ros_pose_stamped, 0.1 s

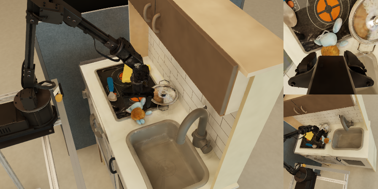R 294 -50 133, 2 0 -100, 94 -35 1, 56. Camera 92 -622 775, 25 66 -71, 93 -36 0
pose: {position: {x: 0.2943, y: -0.0496, z: 0.1325}, orientation: {x: 0.822, y: 0.570, z: 0.008, w: 0.004}}
gripper: {position: 0.0560}

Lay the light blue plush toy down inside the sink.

pose: {position: {x: 0.2913, y: -0.0535, z: 0.1285}, orientation: {x: 0.824, y: 0.566, z: 0.002, w: 0.002}}
